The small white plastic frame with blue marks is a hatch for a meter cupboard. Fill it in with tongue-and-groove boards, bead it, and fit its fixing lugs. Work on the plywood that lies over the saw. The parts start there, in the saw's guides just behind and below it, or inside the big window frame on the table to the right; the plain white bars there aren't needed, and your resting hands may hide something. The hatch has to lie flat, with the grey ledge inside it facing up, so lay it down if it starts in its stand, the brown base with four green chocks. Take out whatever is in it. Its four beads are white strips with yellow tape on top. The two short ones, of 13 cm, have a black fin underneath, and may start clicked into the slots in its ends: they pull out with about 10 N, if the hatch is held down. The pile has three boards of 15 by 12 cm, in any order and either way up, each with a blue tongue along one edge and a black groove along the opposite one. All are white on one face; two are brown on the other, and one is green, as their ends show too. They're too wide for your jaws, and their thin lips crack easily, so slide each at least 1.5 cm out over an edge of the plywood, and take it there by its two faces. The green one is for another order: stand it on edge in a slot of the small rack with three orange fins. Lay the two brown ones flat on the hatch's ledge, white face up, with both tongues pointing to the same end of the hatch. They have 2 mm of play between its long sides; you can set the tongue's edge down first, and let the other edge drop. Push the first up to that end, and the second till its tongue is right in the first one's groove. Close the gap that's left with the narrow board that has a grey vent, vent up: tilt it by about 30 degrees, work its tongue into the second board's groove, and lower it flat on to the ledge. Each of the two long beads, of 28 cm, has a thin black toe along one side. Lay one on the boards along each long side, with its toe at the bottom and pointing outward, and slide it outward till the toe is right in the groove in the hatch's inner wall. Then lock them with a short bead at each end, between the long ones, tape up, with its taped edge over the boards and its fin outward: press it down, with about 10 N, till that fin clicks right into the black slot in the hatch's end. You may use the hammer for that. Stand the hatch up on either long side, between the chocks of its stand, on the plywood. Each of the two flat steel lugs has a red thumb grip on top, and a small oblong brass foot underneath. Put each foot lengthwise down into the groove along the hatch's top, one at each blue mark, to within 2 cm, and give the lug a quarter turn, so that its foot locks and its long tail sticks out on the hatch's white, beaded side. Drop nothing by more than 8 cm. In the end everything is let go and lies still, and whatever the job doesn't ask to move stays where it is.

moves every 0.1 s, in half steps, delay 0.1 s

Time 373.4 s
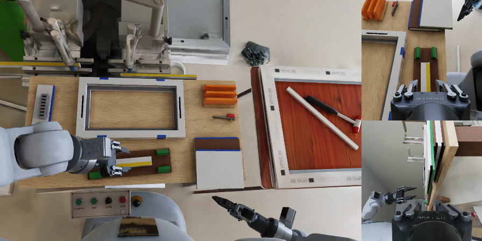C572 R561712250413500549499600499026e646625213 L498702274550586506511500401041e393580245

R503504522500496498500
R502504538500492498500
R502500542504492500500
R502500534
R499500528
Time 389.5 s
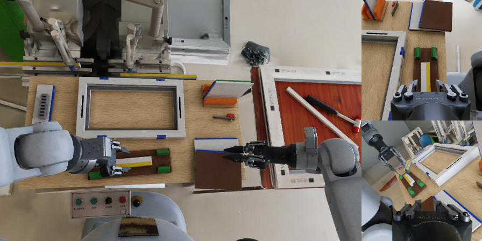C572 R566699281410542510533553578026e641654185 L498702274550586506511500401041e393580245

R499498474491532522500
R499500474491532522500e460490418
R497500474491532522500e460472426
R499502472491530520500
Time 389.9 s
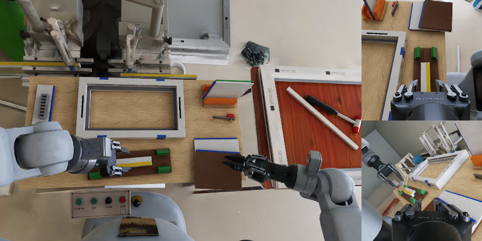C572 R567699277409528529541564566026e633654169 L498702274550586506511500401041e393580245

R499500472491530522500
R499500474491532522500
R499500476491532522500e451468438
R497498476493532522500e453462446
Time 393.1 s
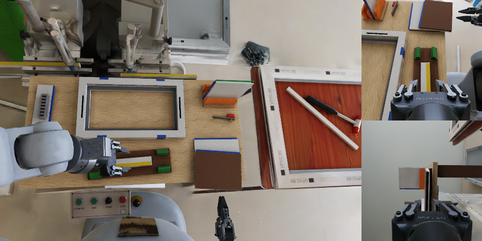C572 R569715251496500600500600500026e583639129 L498702274550586506511500401041e393580245

hold
R495500518500508500500
R492502532500514500500
R490496537502512502500
R491496530502508502500e492528498
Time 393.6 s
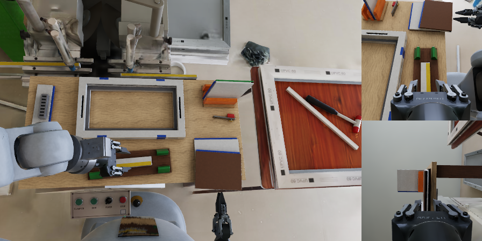C572 R568716254502501600500600499026e580642129 L498702274550586506511500401041e393580245

R495496524e506522502
R497496520
R499496518
R499496514
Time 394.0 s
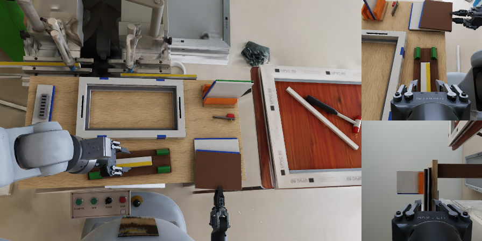C572 R567715258504500600500600500026e580646129 L498702274550586506511500401041e393580245

R499496512
R499498512
R499498514
R499498512
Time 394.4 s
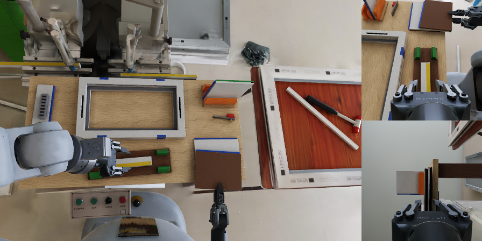C572 R567715261504500600499600500026e580648129 L498702274550586506511500401041e393580245

R498496508500500500474
R498496504500500500474
R498496502502500500484
R500500500500500500491
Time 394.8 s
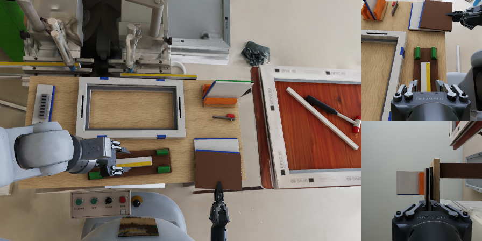C572 R567715262505500600499600500010e580649129 L498702274550586506511500401041e393580245

R500500500500500500491e510500502
R500500500500500500491e510500502
hold
hold
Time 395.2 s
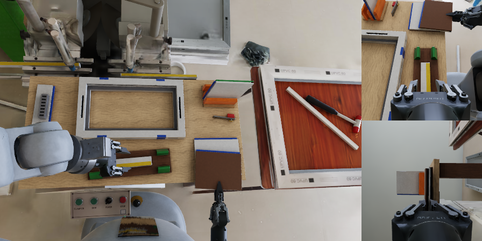C572 R567715262505500600499600500010e581648129 L498702274550586506511500401041e392581244

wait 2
R496470496502498498491 L491488512499502488500
R496440492 L481478525501502474500
R498440494 L481480527501498476500
R486442507510492492491 L481482523501498478494
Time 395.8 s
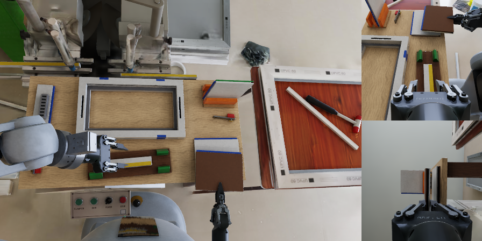C572 R566709261504500600500600500010e582643129 L496699277559580505509500400041e384588239

R477434517515484483491 L479478527503500476494
R479438521515486485491 L479480529501498478495
R477438521517486485491 L479480529501498476495
R473434525519482483491 L475476531503500472500
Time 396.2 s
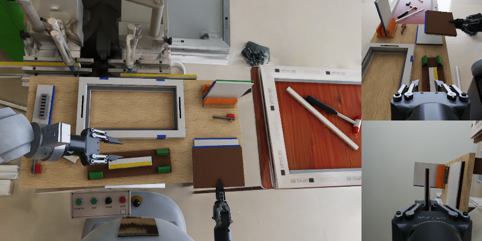C572 R562698263494491599508599509010e586640130 L492695281572569506508499400035e373600230

R479444521515486485491 L479482527501500476500e466568466
R475448523517484483491 L476478533501498474495e470572467
R467444528521478479491 L472472537502500468500
R464446534525476477491 L466472544502500464495
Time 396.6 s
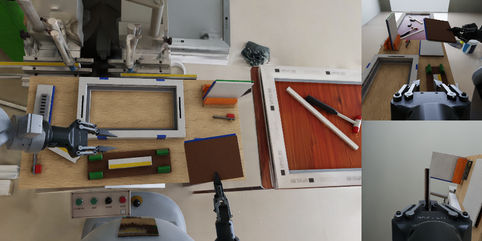C572 R557687268480481596518596523010e591642132 L488690286585553505507499400030e366615223

R461454532525476477491 L464472546502498464500
R463464532523478479491 L462472546502498464500
R463468532523478479491 L462472544502500464500
R463474530525476477491 L462474544502498464500
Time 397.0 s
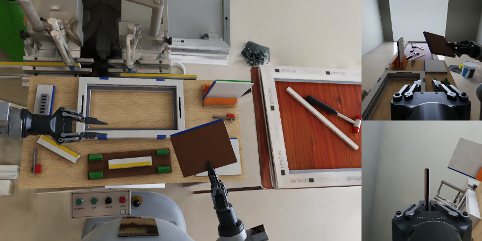C572 R550680273463472589526588539010e599651136 L483684293595531505505499400027e363628220

R463482530525476477491 L464470546504498464500e507652482
R465488532523478477491 L488474541503500470500
R465490530523478477491 L512476539501498472500
R465492530525476477491 L513484521501500484500
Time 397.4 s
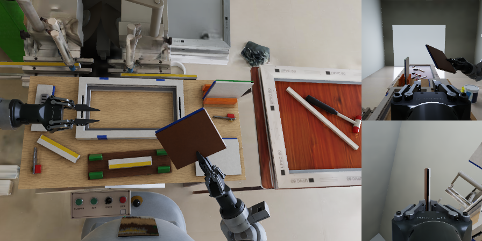C572 R541676280442466574532574559010e610666147 L479677301600504505505499400027e365659217

R465496532525476477491 L502498508
R463498532523478477491
R463498530523478479491
R463498530523478479491
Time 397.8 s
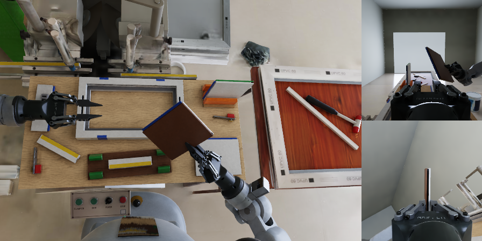C572 R533676286425466557531558576010e620677163 L480676303600500504504500400027e367667219

R465498530523476477491
R465496530523476477491
R465498532525478479491
R463498530525478479491e504550594
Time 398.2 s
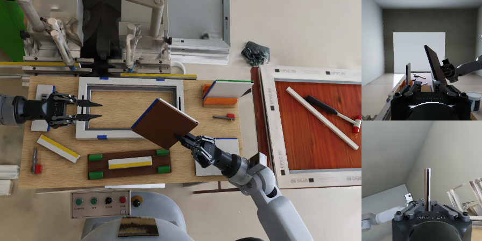C572 R526676291413471540526542587010e628683180 L480676303600500504504499400027e367667219

R465498532523478479491e488558591
R468492534523478481491
R466494536523478479491
R481494523515488487491e467550558
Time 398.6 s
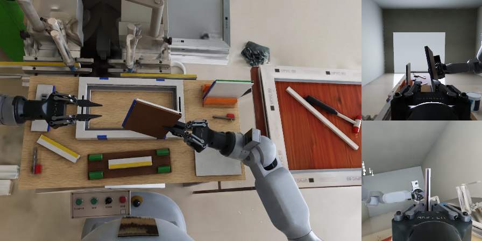C572 R519677296404480520515524596010e628692200 L480676303600500504504499400027e367667219

R483492521514490491491e454556546
R479492521514488491491
R481490523516488489491
R489496513508492494491e464534538
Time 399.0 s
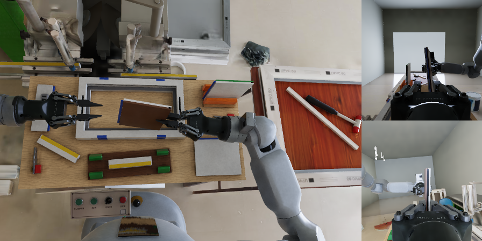C572 R513677301401490507506511599010e622701214 L480676303600500504504499400027e367667219

R490496510506494496491e453542530
R489492515508494496491
R491492514508494494491
R490496510506494496491e463526530
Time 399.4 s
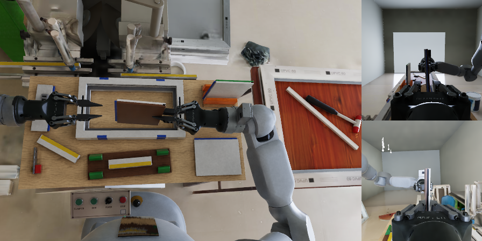C572 R511677303400495501501506600010e616706222 L480676303600500504504499400027e367667219

R492498506506494496491e455532524
R492490510506496500491
R495492512506496498491
R492498508504496496491
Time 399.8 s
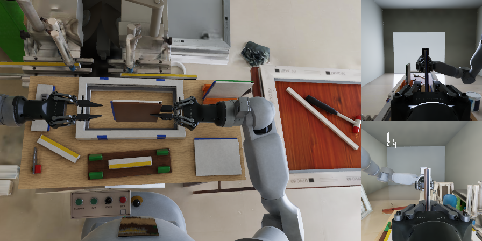C572 R509677304400498497497502600010e611709227 L480676303600500504504499400027e367667219

R496498504e484510511
Re484512501
R500494502
hold
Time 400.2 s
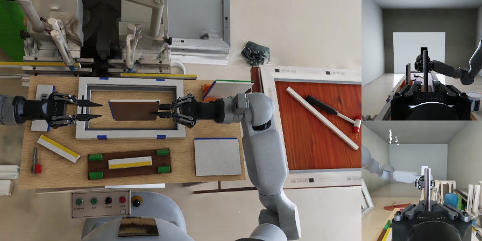C572 R509677305400500495495501600010e609710230 L480676303600500504504499400027e367667219

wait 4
L522504501
L540506504
L544502500500500496500
L536500500
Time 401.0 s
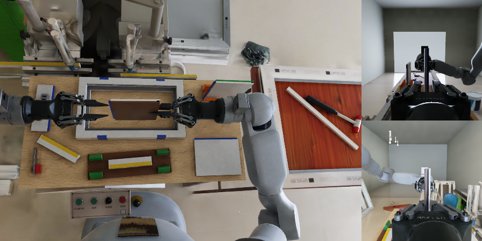C572 R509676305400500496496501600010e609710230 L484677304600500505505499400027e368671220

L530502499
L520500499
L516498499
L514498499
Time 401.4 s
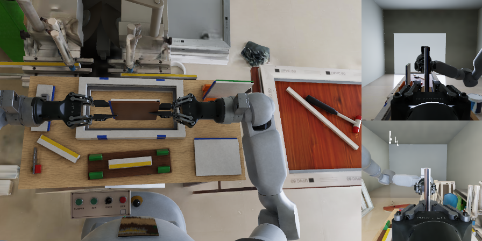C572 R509676305400500495495501600010e609710230 L489678304600499505505499400027e370675222

L514498497
L514498499e508516504
L514498499e508518504
L512494499
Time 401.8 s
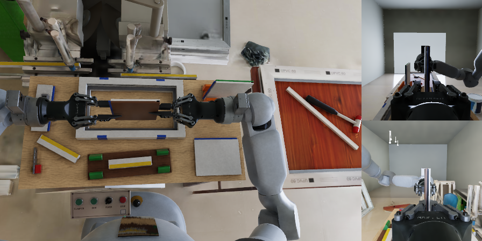C572 R509676305400500495495501600010e609710230 L492678304600499505505499400027e372678223

L510494500
L506496500502500500473
L502498500500500500473
L502498500500500500484
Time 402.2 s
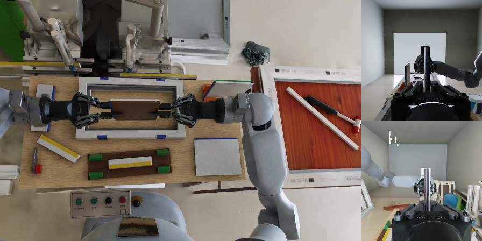C572 R509676305400500496496501600010e609710230 L493678304600499505505499400013e372679223

L502498500500500500490
L500498500500500498490
L500498500500500498490
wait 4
R500500500500500500517
R500500500500500500517
R500500500500500500514
